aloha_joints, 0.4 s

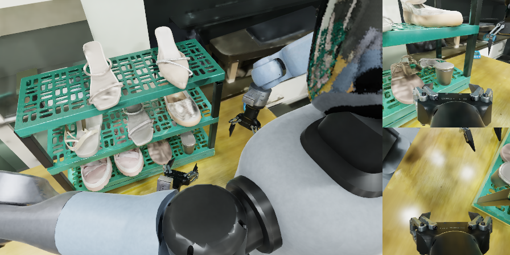R joints -126 -43 68 111 36 -13 -43, 342 -156 160, -12 25 -96, 91 41 -1, 91. L joints 162 36 -62 -119 -54 -34 -40, 368 74 142, 68 -62 -38, -67 -74 1, 86. Camera -70 266 887, 59 -29 -75, -44 -90 0
[2.835, 0.621, -1.089, -2.069, -0.942, -0.592, -0.706, 0.83, -2.192, -0.756, 1.183, 1.944, 0.636, -0.229, -0.745, 0.88]

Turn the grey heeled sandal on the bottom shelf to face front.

[2.856, 0.685, -1.077, -2.040, -0.949, -0.623, -0.777, 0.83, -2.192, -0.756, 1.183, 1.944, 0.636, -0.229, -0.745, 0.89]
